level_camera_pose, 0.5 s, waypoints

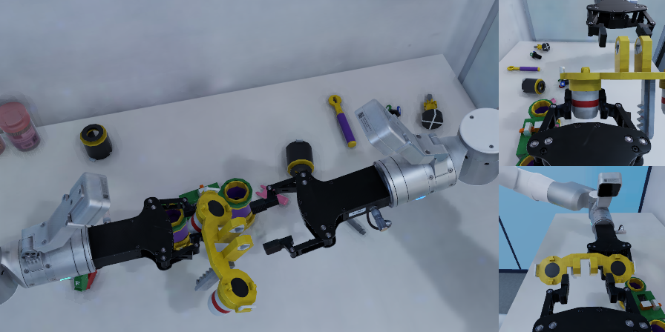R 25 530 262, -94 18 -28, -29 0 96, 46. L -61 580 288, 95 9 29, 29 -1 -96, 30. Camera 744, 0 84 54, 100 0 0
R506632315406518472471500596046 L485645322595509529529499404030

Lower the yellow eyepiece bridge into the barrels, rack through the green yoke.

R503633314406517472472500596046 L485645322595509529529499404000
